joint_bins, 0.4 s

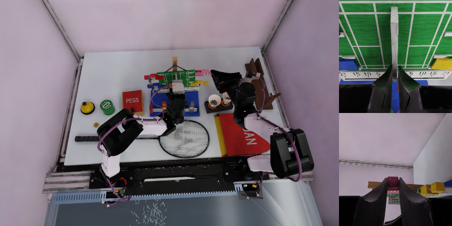R joints 11 76 32 43 -5 83, 392 -176 253, 96 29 1, 4 -9 -100, 16. L joints -56 110 55 54 -52 -7, 379 -11 174, 100 -6 0, -6 -99 10, 6. Camera -184 38 978, 47 -1 -88, -4 -100 -2

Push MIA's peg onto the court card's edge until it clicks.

145 130 130 127 151 129 0 128 128 128 128 128 128 0
